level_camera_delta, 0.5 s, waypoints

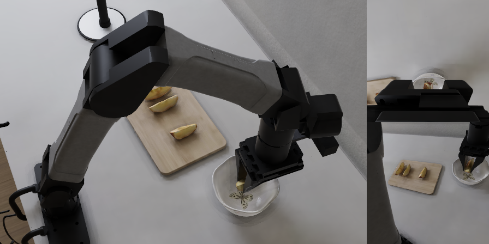R 114 808 442, 2 100 1, 33 0 -94, 22. Camera 856, 0 81 58, 100 0 0

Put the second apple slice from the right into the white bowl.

R496523496499501504497
